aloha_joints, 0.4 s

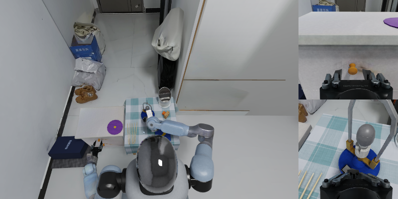R joints -6 67 -52 94 102 -24 63, 544 33 56, 56 16 -81, 26 -97 -1, 0. L joints 82 -69 -50 -72 -21 -9 25, 398 484 -87, 90 0 -43, 0 -100 1, 51. Camera -81 20 1327, 54 -1 -84, -5 -100 -2
[1.439, -1.198, -0.864, -1.258, -0.368, -0.153, 0.428, 0.50, -0.104, 1.162, -0.913, 1.642, 1.786, -0.411, 1.106, 0.00]

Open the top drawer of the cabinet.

[1.429, -1.196, -0.861, -1.251, -0.366, -0.153, 0.428, 0.48, -0.072, 1.154, -0.944, 1.652, 1.808, -0.386, 1.103, 0.00]
